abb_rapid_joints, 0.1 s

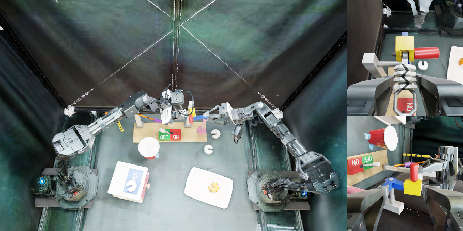R joints -66 -13 24 -112 -64 -1, 253 -145 302, -2 90 -43, -1 43 90, 47. L joints 39 17 -19 148 -55 -132, 282 -35 278, 3 -75 -67, -100 -2 -2, 29. Camera -210 14 1242, 45 -1 -89, 1 -100 2
T_ROB_R: MoveAbsJ [-65.6,-12.9,24.4,-111.8,-63.7,-0.7], vmax, fine, tool0;
T_ROB_R: g_MoveTo 47.2;
T_ROB_L: MoveAbsJ [38.5,17.5,-19.4,147.7,-55.4,-132.5], vmax, fine, tool0;
T_ROB_L: g_MoveTo 29.3;

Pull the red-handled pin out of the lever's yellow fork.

T_ROB_R: g_MoveTo 46.2;
T_ROB_L: MoveAbsJ [38.9,16.9,-19.1,147.5,-55.8,-132.4], vmax, fine, tool0;
T_ROB_L: g_MoveTo 16.5;
